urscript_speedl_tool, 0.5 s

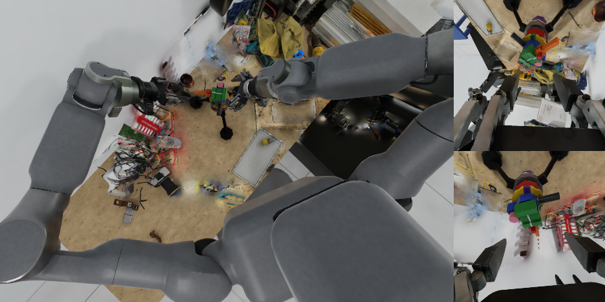R 7 793 301, -52 82 22, -32 5 -95, 84. L -142 759 284, 58 78 24, -55 17 82, 48. Camera 1094, 0 99 12, 100 0 0

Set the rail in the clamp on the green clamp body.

speedl(in_tool([0.007, -0.001, -0.048, -0.01, 0.07, -0.05]), a=5) # right
rq_move(1) # right
speedl(in_tool([0.043, -0.032, -0.021, 0.09, -0.36, -0.50]), a=5) # left
rq_move(115) # left
